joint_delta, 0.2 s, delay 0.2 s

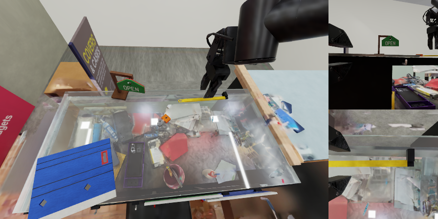R joints 57 -150 -43 -97 128 -41 -46, 491 -220 235, 0 -4 -100, -100 -4 1, 45. L joints 71 17 30 -97 -90 -35 71, 67 350 174, 94 -34 -1, -1 0 -100, 29. Camera 164 26 656, 50 -10 -86, -8 -99 7

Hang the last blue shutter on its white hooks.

R500500500500500500500501 L512518475485527533484471
